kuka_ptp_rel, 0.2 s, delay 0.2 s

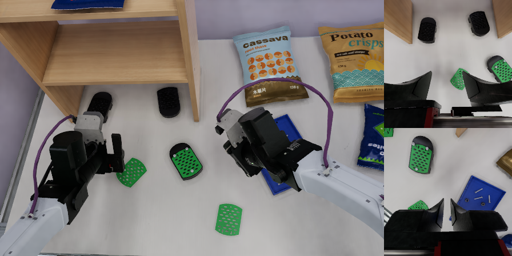R joints 37 92 54 -15 -6 -9, 294 -65 80, 42 44 -79, 74 -67 2, 17. L joints -3 67 26 5 0 0, 316 290 84, 81 -3 -59, -5 -100 0, 83. Camera -14 -12 852, 46 9 -88, 4 -100 -8

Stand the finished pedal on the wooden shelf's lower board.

R: PTP_REL {A1 -2.10, A2 3.76, A3 4.58, A4 -7.72, A5 1.21, A6 -2.07}
R: GRIP(20.5)
